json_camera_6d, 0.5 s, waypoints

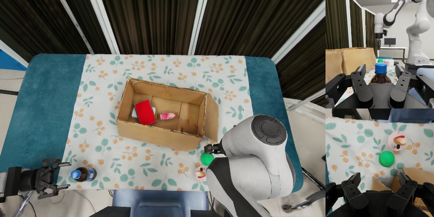R 221 163 665, 1 37 93, -100 3 0, 80. L -352 243 637, 99 -15 -4, 13 92 -36, 63. Camera 839, -1 -36 -93
{"right": {"position": [0.221, 0.163, 0.665], "rotation": [0.026, 0.931, -0.365, -1.000, 0.028, -0.002], "gripper": 0.080}, "left": {"position": [-0.352, 0.243, 0.637], "rotation": [-0.094, -0.348, -0.933, 0.129, 0.925, -0.358], "gripper": 0.063}}

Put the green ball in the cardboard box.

{"right": {"position": [0.198, 0.189, 0.685], "rotation": [0.000, 0.934, -0.357, -1.000, 0.002, 0.004], "gripper": 0.080}, "left": {"position": [-0.380, 0.212, 0.659], "rotation": [-0.002, -0.341, -0.940, 0.024, 0.940, -0.341], "gripper": 0.085}}
